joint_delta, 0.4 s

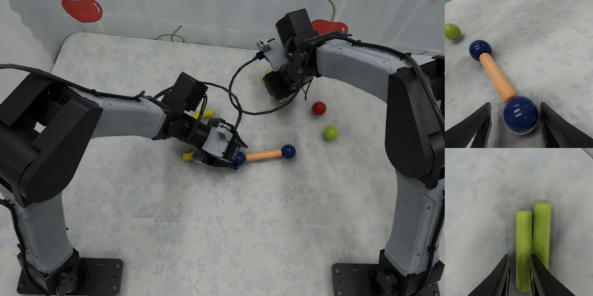R joints 22 124 88 -32 -5 -12, 447 -115 28, 31 21 -93, 58 -82 0, 23. L joints -33 118 60 -6 52 75, 263 -20 28, -20 -81 -56, -89 39 -24, 52. Camera -11 2 696, 40 2 -92, 2 -100 -1

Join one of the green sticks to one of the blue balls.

R501521504506504509499 L496499486513481487501
